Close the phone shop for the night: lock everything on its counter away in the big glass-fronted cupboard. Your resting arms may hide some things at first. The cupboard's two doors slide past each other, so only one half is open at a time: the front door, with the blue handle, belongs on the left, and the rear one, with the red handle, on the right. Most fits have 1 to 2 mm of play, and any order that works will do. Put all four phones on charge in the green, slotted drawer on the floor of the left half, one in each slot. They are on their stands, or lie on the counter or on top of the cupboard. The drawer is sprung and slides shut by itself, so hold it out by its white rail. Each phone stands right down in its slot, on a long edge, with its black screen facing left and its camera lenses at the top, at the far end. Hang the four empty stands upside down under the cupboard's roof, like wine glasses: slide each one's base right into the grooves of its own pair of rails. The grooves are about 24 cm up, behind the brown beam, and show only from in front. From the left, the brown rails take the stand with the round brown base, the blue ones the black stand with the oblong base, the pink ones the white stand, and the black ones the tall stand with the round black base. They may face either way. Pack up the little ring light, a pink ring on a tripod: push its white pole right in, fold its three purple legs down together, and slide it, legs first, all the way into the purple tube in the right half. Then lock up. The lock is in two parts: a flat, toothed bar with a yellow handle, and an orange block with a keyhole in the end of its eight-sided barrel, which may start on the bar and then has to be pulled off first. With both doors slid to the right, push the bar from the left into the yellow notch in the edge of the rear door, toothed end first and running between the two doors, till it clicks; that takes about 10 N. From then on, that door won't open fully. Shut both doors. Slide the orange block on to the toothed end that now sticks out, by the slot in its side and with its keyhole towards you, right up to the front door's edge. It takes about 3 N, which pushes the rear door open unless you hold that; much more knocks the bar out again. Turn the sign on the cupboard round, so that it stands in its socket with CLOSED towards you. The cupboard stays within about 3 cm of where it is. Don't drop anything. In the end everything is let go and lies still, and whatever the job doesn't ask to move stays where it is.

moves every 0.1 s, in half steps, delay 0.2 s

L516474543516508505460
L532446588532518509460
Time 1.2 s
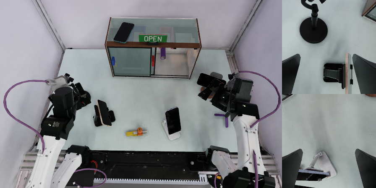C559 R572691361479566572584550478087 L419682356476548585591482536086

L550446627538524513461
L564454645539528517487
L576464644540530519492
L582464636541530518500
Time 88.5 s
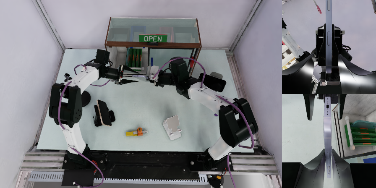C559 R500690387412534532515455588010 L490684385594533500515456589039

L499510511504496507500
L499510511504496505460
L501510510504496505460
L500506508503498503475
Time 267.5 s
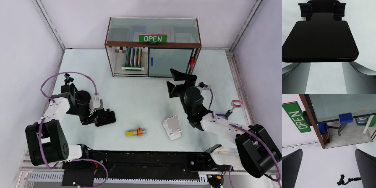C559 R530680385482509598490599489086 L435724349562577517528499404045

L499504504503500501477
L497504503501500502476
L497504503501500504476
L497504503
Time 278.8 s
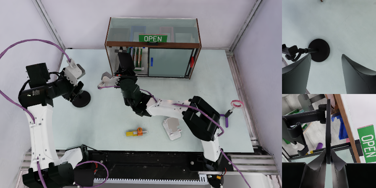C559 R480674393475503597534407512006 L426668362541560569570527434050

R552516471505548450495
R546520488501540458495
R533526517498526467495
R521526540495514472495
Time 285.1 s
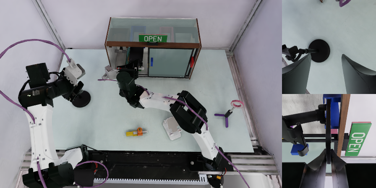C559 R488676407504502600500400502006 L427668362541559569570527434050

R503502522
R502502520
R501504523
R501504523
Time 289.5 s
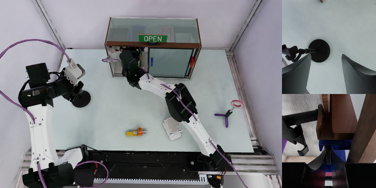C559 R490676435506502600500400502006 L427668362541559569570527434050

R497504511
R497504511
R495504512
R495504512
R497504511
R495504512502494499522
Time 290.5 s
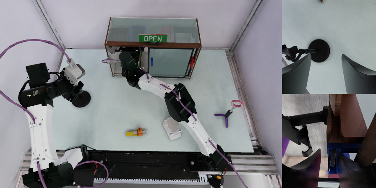C559 R489679436505504600499400504026 L427668362541559569570527434050

R506486505
R506486505
R505486503
R505486503
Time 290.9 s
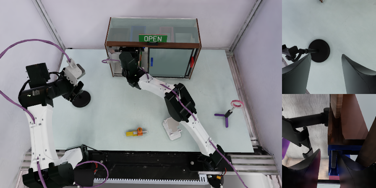C559 R489679436504504600499400504027 L427668362541559569570527434050

R509478474511504503500
R512468446521508506500
R514464437523508505500
R511466421514510504500
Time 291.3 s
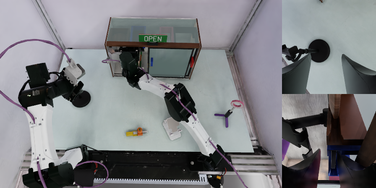C559 R489679436503501600501400501026 L427668362541559569570527434050

R505468417508508504500
R500480412501508502500
R499488423498506501500
R499496435496506499500
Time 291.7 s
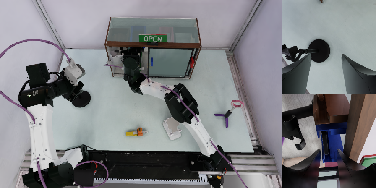C559 R491675429504492600503400492026 L427668362541559569570527434050

R502500445492506496500
R501504449492506494500
R500508452489504493500
R498510453489504493500
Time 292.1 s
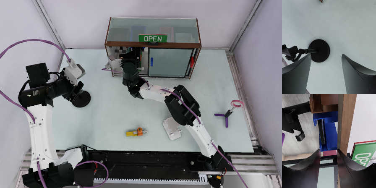C559 R490675423504490599504401490026 L427668362541559569570527434050

R498516453489502491500
R496522455487502492500
R498526459486504490500
R497524465487504492500
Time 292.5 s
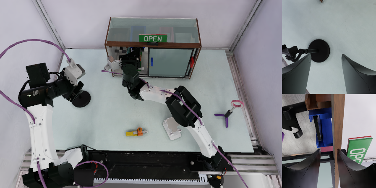C559 R490673420502490599504401490026 L427668362541559569570527434050

R501524470489506491500
R504524472489506491500
R504524472489506491500
R504524472489506491500
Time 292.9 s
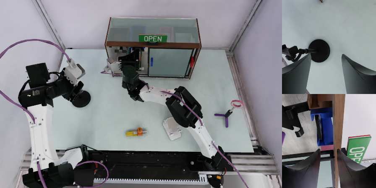C559 R489673419501490600504401490026 L427668362541559569570527434050

R501520477489506491500
R499514484491504492500
R502512493492502494500
R504512501494502495500
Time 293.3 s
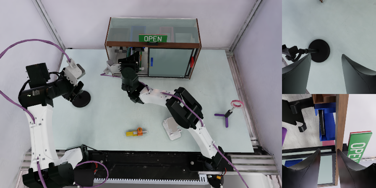C559 R489675416503493600502400492026 L427668362541559569570527434050

R503510503
R501508504
R501504504
R501502504
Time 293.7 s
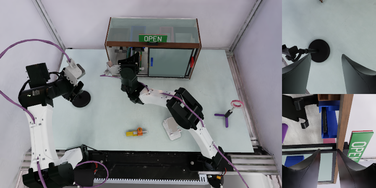C559 R489676415504495600499400495026 L427668362541559569570527434050

hold
hold
hold
hold
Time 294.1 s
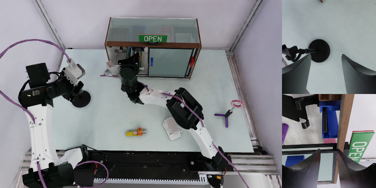C559 R489676415504496600499400496026 L427668362541559569570527434050

R513510502495490523510
R528518504490482543510
R563516499486482561507
R589496497486484576500
R609490493486490584500
R612496490486492588500
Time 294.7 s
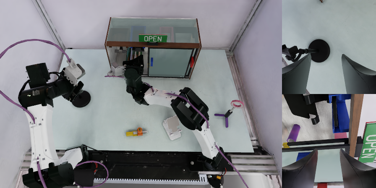C559 R495680414499502600515401502036 L427668362541559569570527434050

R610516484484494589500
R608538483479496588500
R609552474478500589500
R610554470478502591500
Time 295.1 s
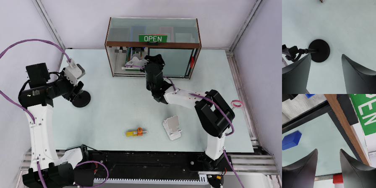C559 R517677412498507600553416507036 L427668362541559569570527434050

R608552462479506593500
R606552456481508592500
R594542458488510590500
R586536460494510588500
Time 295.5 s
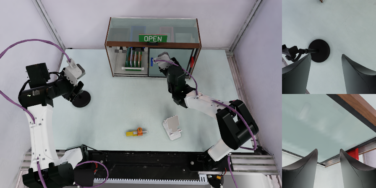C559 R539683406499515599584446509036 L427668362541559569570527434050

R571520472503508577500
R561504481511506568500
R541496510514504550500
R528490535513502536500
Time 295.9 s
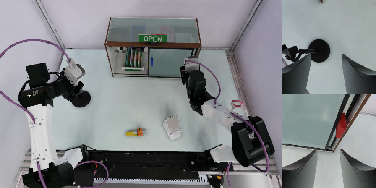C559 R556688399503518598599483500036 L427668362541559569570527434050

R512510553506500519500
R506538559495500506500
R497528549
R493500538
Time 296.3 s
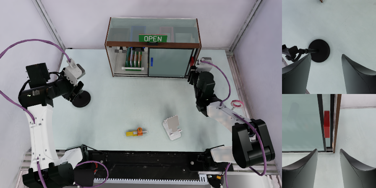C559 R563690401505517598600500495036 L427668362541559569570527434050

R494474527509498501500
R494466527511498503500
R495468525511498501500
R495470525511498501500
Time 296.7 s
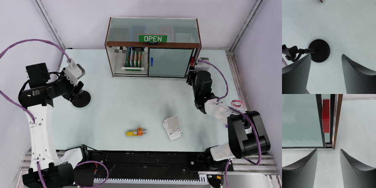C559 R563696403505522597600499495036 L427668362541559569570527434050

R496476520509498501500
R498490513
R500502506
R501506502
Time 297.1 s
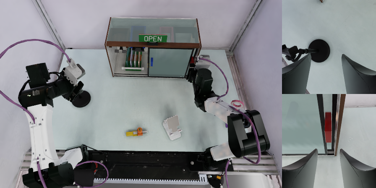C559 R562692406504517598600501496036 L427668362541559569570527434050

hold
hold
hold
hold
